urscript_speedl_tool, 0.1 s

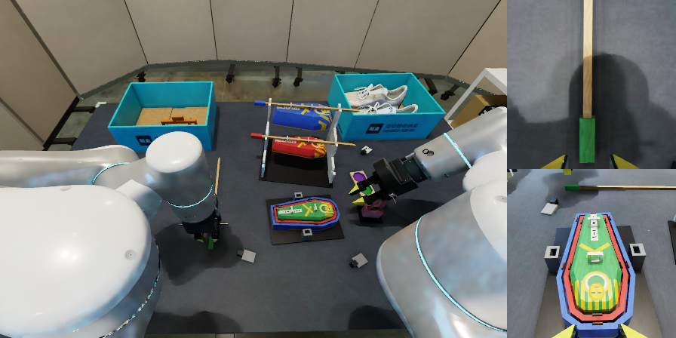R 313 620 370, -69 72 -6, -9 1 100, 29. L -133 677 259, 0 100 0, 100 0 2, 30. Camera 736, 0 79 61, 100 0 0

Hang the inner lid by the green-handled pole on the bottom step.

speedl(in_tool([0.000, 0.000, 0.000, 0.00, 0.00, 0.00]), a=5) # right
rq_move(166) # right
speedl(in_tool([0.026, 0.000, 0.066, -0.01, 0.01, 0.02]), a=5) # left
rq_move(166) # left
